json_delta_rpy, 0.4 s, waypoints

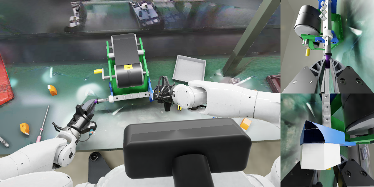R 467 -56 82, 50 43 -75, 81 5 58, 16. L 435 237 85, 89 -41 -17, -21 -4 -98, 16. Camera 11 48 872, 50 -3 -87, -5 -100 0

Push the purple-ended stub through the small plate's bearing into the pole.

{"right": {"rotation": {"roll": -0.1, "pitch": 0.0, "yaw": 0.0}, "grip": 0.00}, "left": {"position": {"x": 1.5, "y": -8.7, "z": 0.2}, "rotation": {"roll": -0.1, "pitch": 0.1, "yaw": -0.1}, "grip": 0.00}}
